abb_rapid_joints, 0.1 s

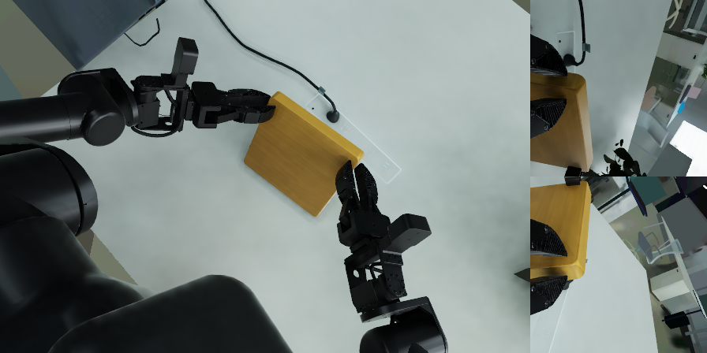R joints -37 -34 89 -94 -67 -14 -14, 415 99 185, 58 75 -32, 64 -66 -39, 22. L joints 38 52 1 -105 63 -4 -19, 372 313 184, 80 -48 -36, -32 -85 42, 26. Camera 142 43 957, 16 20 -97, 77 -64 0
T_ROB_R: MoveAbsJ [-37.3,-34.0,89.1,-94.3,-66.8,-14.2,-13.5], vmax, fine, tool0;
T_ROB_R: g_MoveTo 22.1;
T_ROB_L: MoveAbsJ [38.3,52.2,1.0,-104.6,62.9,-4.3,-19.0], vmax, fine, tool0;
T_ROB_L: g_MoveTo 25.9;

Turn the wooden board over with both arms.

T_ROB_R: MoveAbsJ [-34.6,-32.5,90.0,-92.5,-59.5,-21.4,-11.9], vmax, fine, tool0;
T_ROB_R: g_MoveTo 18.4;
T_ROB_L: MoveAbsJ [35.8,48.6,-1.3,-100.2,56.9,-12.7,-26.6], vmax, fine, tool0;
T_ROB_L: g_MoveTo 20.1;
